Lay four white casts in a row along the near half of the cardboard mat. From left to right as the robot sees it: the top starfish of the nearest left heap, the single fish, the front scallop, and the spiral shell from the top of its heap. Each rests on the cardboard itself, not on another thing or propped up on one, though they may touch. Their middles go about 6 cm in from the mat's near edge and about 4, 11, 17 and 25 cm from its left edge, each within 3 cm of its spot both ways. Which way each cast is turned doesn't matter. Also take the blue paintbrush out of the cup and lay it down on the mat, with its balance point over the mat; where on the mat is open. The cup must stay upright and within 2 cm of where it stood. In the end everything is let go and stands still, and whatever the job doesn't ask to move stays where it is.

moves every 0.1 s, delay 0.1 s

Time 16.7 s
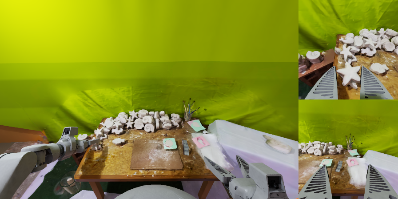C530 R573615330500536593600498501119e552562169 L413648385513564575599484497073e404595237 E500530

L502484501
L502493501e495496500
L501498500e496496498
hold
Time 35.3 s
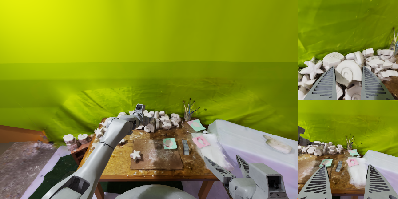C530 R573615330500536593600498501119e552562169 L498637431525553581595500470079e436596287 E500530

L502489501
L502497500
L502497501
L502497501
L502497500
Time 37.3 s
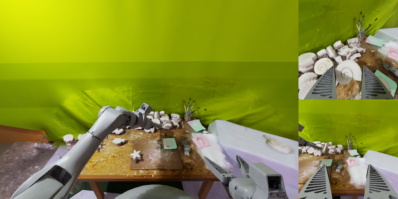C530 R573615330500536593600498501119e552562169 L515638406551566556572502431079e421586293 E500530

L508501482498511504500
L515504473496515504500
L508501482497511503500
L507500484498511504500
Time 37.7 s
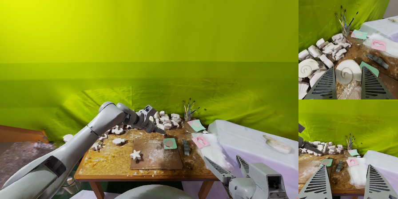C530 R573615330500536593600498501119e552562169 L520639397556570544560502420079e418580298 E500530

L515503474496515504500
L509501484498510503500
L507499486498510503500
L513504474496515504500e502476518
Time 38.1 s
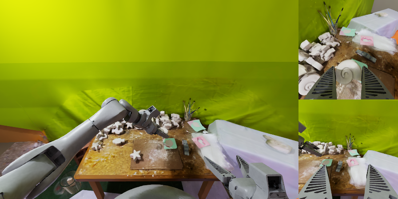C530 R573615330500536593600498501119e552562169 L526640386560575530545500411079e418573303 E500530

L508500485498511504500
L508497487499511503500
L514502476497515504500
L510501484498511503500
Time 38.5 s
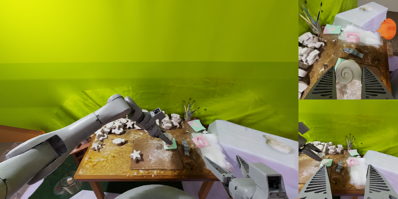C530 R573615330500536593600498501119e552562169 L531642376560579513526497404079e420566309 E500530

L511498485498511503500
L514503475496514504500
L513500482498511503500
L512505485499510503500
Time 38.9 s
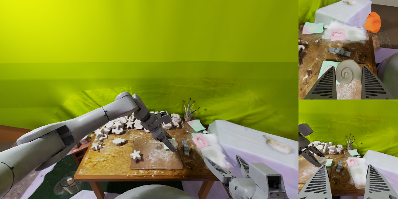C530 R573615330500536593600498501119e552562169 L537642367558582501511493401079e425561314 E500530

L512513480498511503500
L512513482498510502500
L507507491499506502500
L502510497499503501500
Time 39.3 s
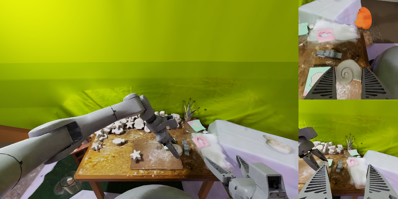C530 R573615330500536593600498501119e552562169 L541647360555583491499490400079e430559316 E500530

L500513500
L498516499
L499515498
L498513499
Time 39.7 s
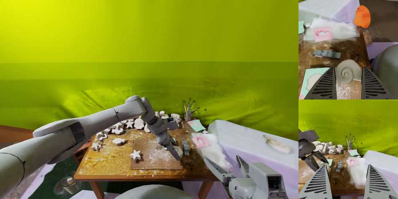C530 R573615330500536593600498501119e552562169 L541651360555583490498490401079e432560316 E500530

L499511498
L498510498
L498510499e502497502
L498510500e502497502
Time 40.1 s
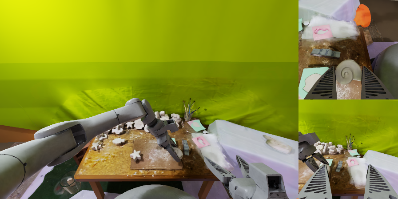C530 R573615330500536593600498501119e552562169 L542654359555583490497489401079e433560316 E500530

L497505503
L498504501
L498504500500501501516
L498504500500501501516
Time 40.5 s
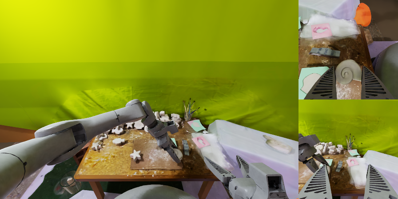C530 R573615330500536593600498501119e552562169 L541655360554583490497490401088e433560317 E500530

L499502500500500501511
L498502500
L498502500
L499502500
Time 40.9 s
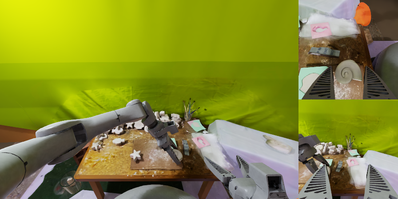C530 R573615330500536593600498501119e552562169 L541656360554584490497490401093e432559317 E500530

L499502500
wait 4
L495488501
L491475502
L483465510503500500495
L476463517505500502495
L473476523507499504492
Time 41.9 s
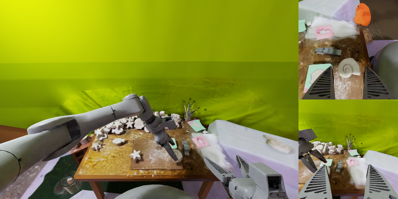C530 R573615330500536593600498501119e552562169 L535646362552585492497493400089e428555317 E500530

L474488529509498505492
L473496529509498506492
L473498527509498506492
L474497528509498506492
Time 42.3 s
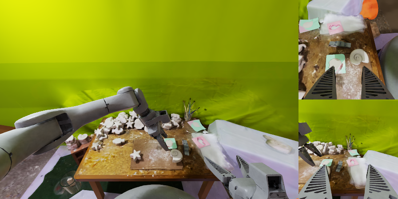C530 R573615330500536593600498501119e552562169 L524643373545589505500505400077e424550317 E500530

L474498528509498506500
L484497518506499504500
L484498517506499504500
L479498523508499505500
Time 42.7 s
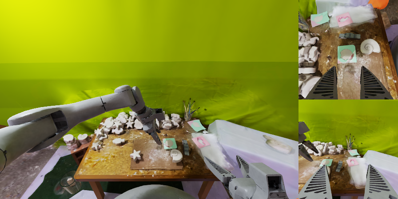C530 R573615330500536593600498501119e552562169 L516643382539591515501516401073e421548317 E500530

L474498527509498506500
L484498517505499503500
L484498517505499503500
L478498524508499505500
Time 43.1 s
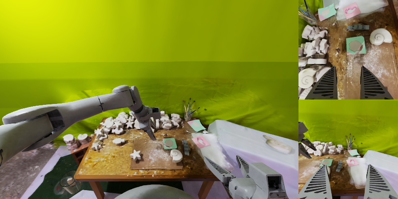C530 R573615330500536593600498501119e552562169 L508643390532591524502525403073e420546316 E500530

L474498528510499506500
L486498516506499503500
L486498515505499503500
L479498522507499505500
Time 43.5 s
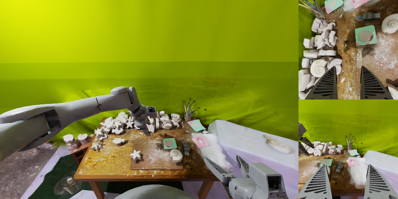C530 R573615330500536593600498501119e552562169 L501643399526590534501535406073e418546316 E500530

L474498527509498506500
L484498518506499504500
L484501516504499503500
L479502523506499504500
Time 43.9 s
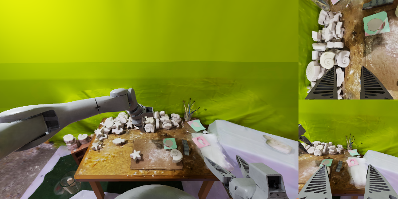C530 R573615330500536593600498501119e552562169 L493643407520588543500544410073e418545316 E500530

L477502524506499504500
L484502517504499503500
L487504513503499502500
L491506511
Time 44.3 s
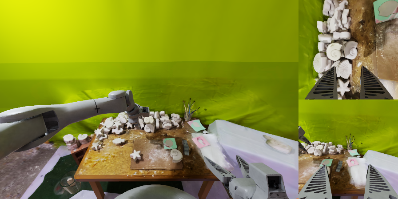C530 R573615330500536593600498501119e552562169 L485644415515586549499550413073e418546316 E500530

L492508508
L494508506
L495506505
L496505504
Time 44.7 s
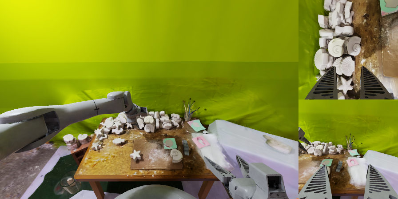C530 R573615330500536593600498501119e552562169 L482647419514586550499550414073e419546316 E500530

L497504503
L498504503
L498504503
L498504502
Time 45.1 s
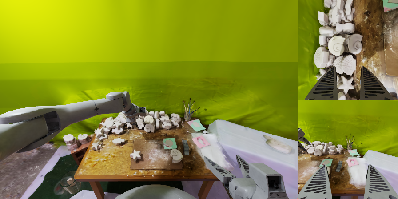C530 R573615330500536593600498501119e552562169 L481648420514586550499550414073e419546316 E500530

L499504502
L500503501
Le499505498
Le499505498
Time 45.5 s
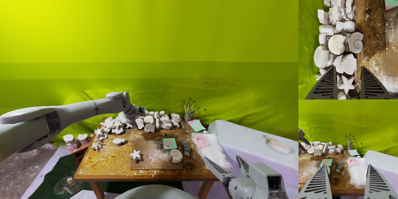C530 R573615330500536593600498501119e552562169 L480648421514585550499551414073e419547316 E500530

L502502497
L501501498
hold
hold
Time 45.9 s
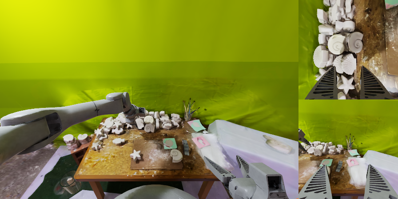C530 R573615330500536593600498501119e552562169 L480649420514586549499550413073e420549316 E500530

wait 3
L502509504501499500500
L504518507
L505521508
L504518509
L503514507
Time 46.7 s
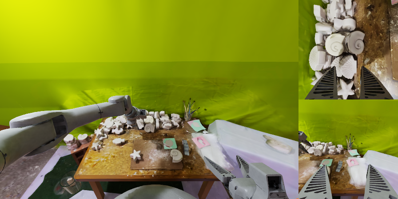C530 R573615330500536593600498501119e552562169 L482655424514585550500551414073e423551317 E500530

L503511505
L502507503
L501504502
L500503501500500501495
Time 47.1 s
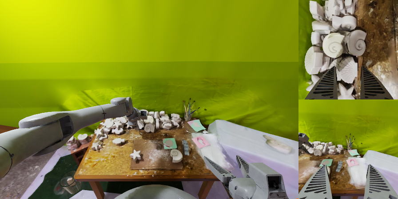C530 R573615330500536593600498501119e552562169 L483658425514585550500551414073e427552317 E500530

L499502500500500501495
L499501500501500500492
L499500501501500500492
L498500501500500501492
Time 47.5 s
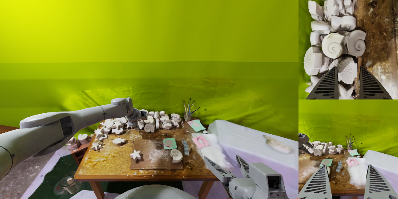C530 R573615330500536593600498501119e552562169 L483659425514585550500551414062e427552318 E500530

L499500501500500501492
L500500500500500500492
L500501499500500500492
L500501499500500500495
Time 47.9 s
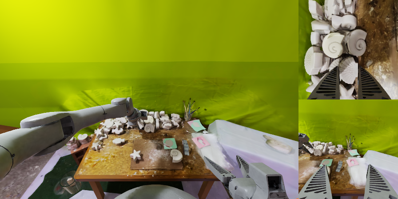C530 R573615330500536593600498501119e552562169 L482658425514585550500551414056e427552318 E500530

L500501499500500500495
L500498497500500500506
L500495495
L500489490
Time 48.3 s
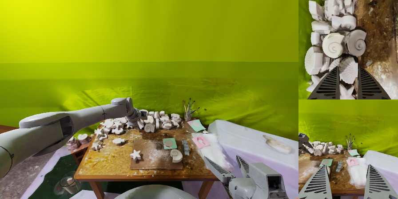C530 R573615330500536593600498501119e552562169 L483658424514585551500551414055e425552317 E500530

L500484486
L499478483
L499473482
L499480490
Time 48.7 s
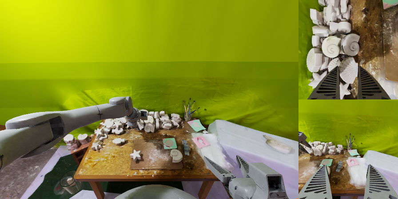C530 R573615330500536593600498501119e552562169 L483651417514586550499550414054e420550315 E500530

L499490499
L500495502
L501496502
L501496502
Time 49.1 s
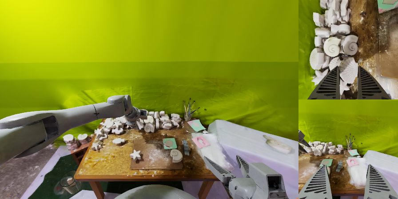C530 R573615330500536593600498501119e552562169 L482650416514585550499551414054e418549314 E500530

L501497502
L500498501
hold
hold
